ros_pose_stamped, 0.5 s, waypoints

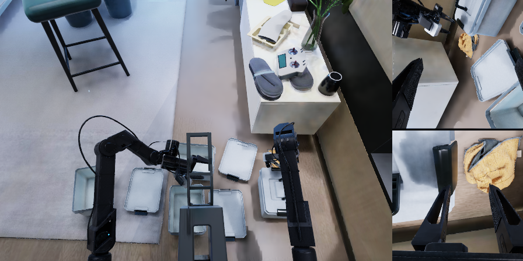R 370 -410 183, 20 -3 -98, 98 -5 20, 42. L 282 -29 312, -11 -93 -35, -30 36 -88, 92. Camera -119 7 1291, 53 0 -85, -3 -100 -2
right_pose: {position: {x: 0.3697, y: -0.4100, z: 0.1826}, orientation: {x: 0.723, y: 0.684, z: 0.064, w: 0.078}}
right_gripper: {position: 0.0416}
left_pose: {position: {x: 0.2821, y: -0.0292, z: 0.3115}, orientation: {x: 0.096, y: -0.815, z: 0.556, w: 0.131}}
left_gripper: {position: 0.0923}

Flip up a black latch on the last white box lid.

right_pose: {position: {x: 0.3638, y: -0.4099, z: 0.1706}, orientation: {x: 0.724, y: 0.683, z: 0.063, w: 0.074}}
right_gripper: {position: 0.0429}
left_pose: {position: {x: 0.2821, y: -0.0298, z: 0.3114}, orientation: {x: 0.096, y: -0.817, z: 0.553, w: 0.133}}
left_gripper: {position: 0.0929}
